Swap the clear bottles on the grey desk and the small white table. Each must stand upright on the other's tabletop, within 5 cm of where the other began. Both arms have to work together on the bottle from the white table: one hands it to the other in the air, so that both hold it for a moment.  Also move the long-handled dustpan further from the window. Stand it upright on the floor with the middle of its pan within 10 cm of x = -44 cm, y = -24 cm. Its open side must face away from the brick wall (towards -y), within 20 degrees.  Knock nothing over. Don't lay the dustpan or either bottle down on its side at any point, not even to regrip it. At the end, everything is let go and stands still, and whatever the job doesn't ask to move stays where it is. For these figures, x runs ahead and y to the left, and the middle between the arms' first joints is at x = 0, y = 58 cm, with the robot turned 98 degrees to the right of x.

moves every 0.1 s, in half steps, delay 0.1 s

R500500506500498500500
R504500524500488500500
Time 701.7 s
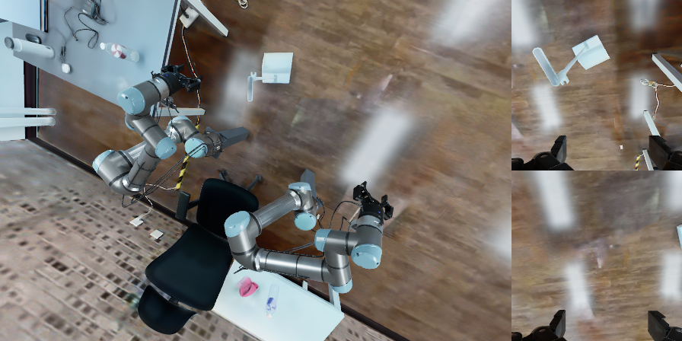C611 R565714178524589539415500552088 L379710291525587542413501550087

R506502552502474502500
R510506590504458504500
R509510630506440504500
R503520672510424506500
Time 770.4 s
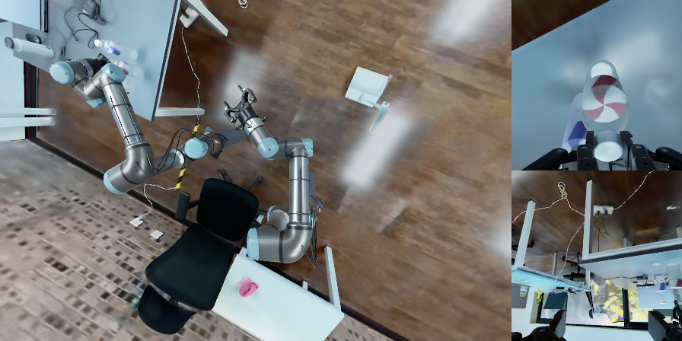C611 R414721270438538569426500433088 L238736311471591530427499432031

L500492502
L500496500
hold
hold
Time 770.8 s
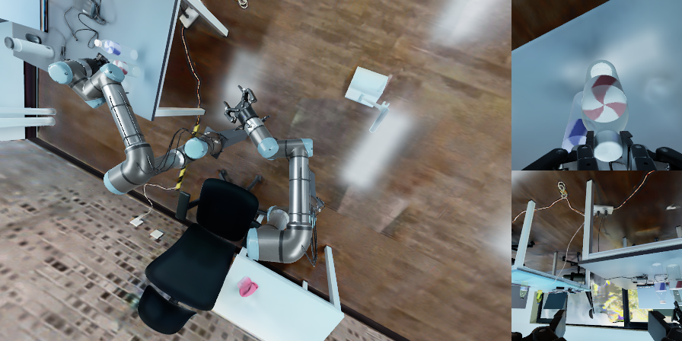C611 R414721270438538569426500433088 L238735311471591530427500432031

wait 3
L508502506500502500490
L532496520500508500490
L568486540500516500490
L614476562500526500490
L664464583500538498490
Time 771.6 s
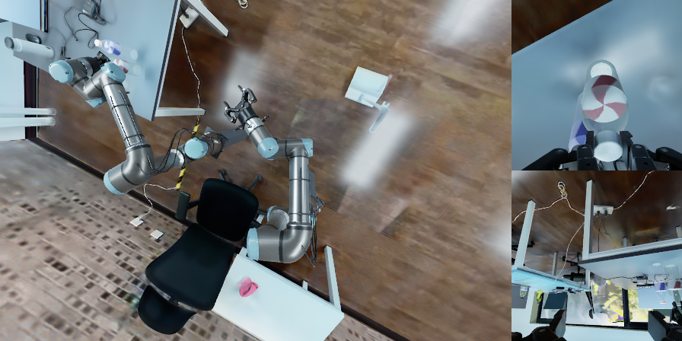C611 R414721270438538569426500433088 L242734313472591532425500434031

L716454595500548498490
L764446599500558498490
L716456575500548500490
L746450567500554500490
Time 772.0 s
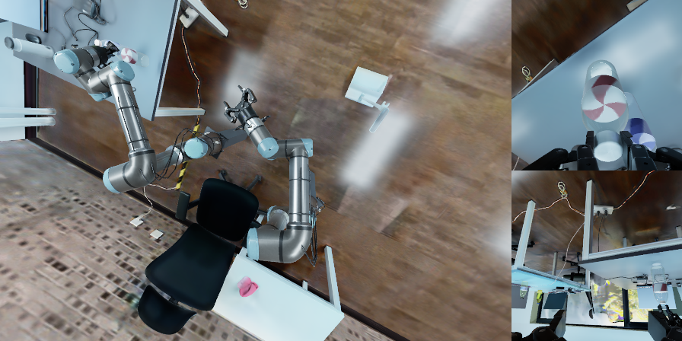C611 R414721270438538569426500433088 L265729324478591536414500448031

L776446551500560500490
L724458535500548500490
L762452521500558500490
L792446499500566500490
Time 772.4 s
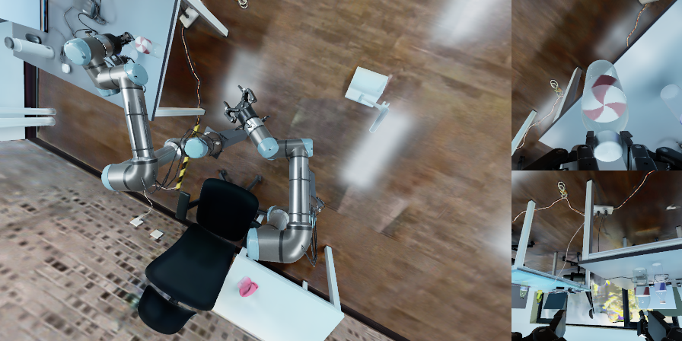C611 R414721270438538569426500433088 L295723331487590540405500469031

L738456493500554500490
L770452469498562500490
L696466471498546500490
L730460447498556500490
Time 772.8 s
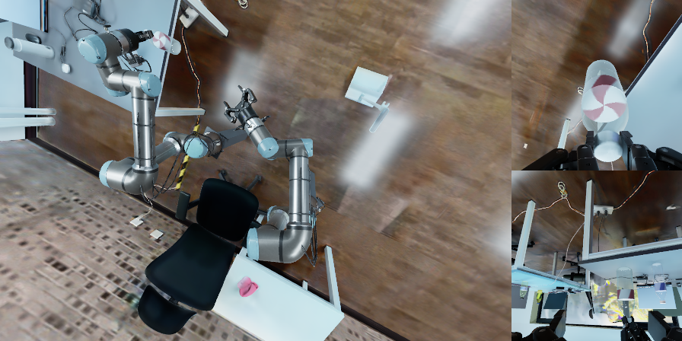C611 R414721270438538569426500433088 L326717331497590542400500493031

L754452419500564500490
L708460429500554500490
L726454401500560500490
L729454377500566500490
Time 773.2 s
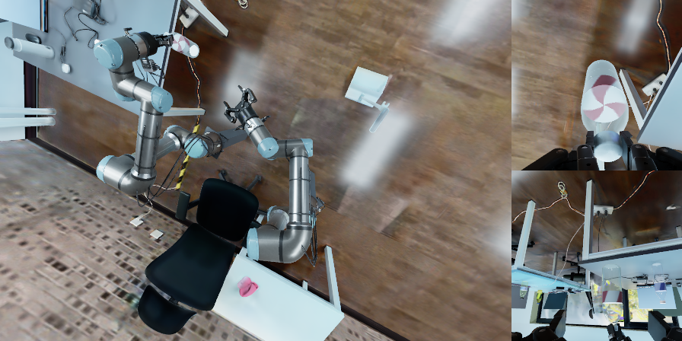C611 R414721270438538569426500433088 L354712324507591542401500516031

L678464397500552500490
L681462377500558500490
L673464361500560500490
L671464345500564500490
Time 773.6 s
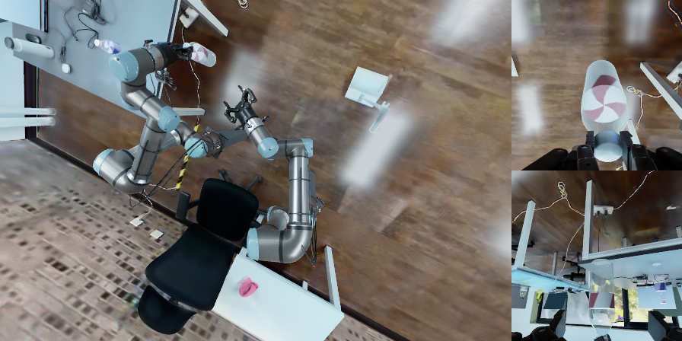C611 R414721270438538569426500433088 L378707311517591539408500540031

L659464337500564500490
L637468341500560500490
L609474356500552500490
L582480382500542500490
